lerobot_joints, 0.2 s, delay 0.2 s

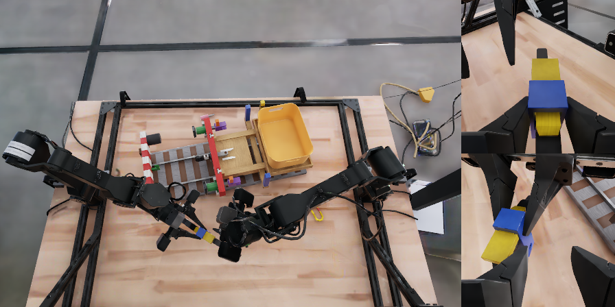R joints 22 112 86 -26 26 29, -123 33 149, 19 69 -70, 96 -27 0, 32. L joints -17 85 30 28 11 15, -140 88 121, -42 -80 -43, -84 52 -16, 25. Camera -315 -10 1017, 43 1 -90, -1 -100 -1
{"right_j1.pos": 22.0, "right_j2.pos": 111.8, "right_j3.pos": 86.2, "right_j4.pos": -26.4, "right_j5.pos": 25.8, "right_j6.pos": 29.3, "right_grip.pos": 40, "left_j1.pos": -16.5, "left_j2.pos": 85.2, "left_j3.pos": 29.6, "left_j4.pos": 28.4, "left_j5.pos": 10.8, "left_j6.pos": 14.9, "left_grip.pos": 31}

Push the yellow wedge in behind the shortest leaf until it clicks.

{"right_j1.pos": 22.0, "right_j2.pos": 111.8, "right_j3.pos": 86.2, "right_j4.pos": -26.4, "right_j5.pos": 25.8, "right_j6.pos": 29.3, "right_grip.pos": 41, "left_j1.pos": -15.8, "left_j2.pos": 86.2, "left_j3.pos": 29.8, "left_j4.pos": 31.6, "left_j5.pos": 18.1, "left_j6.pos": 23.1, "left_grip.pos": 0}
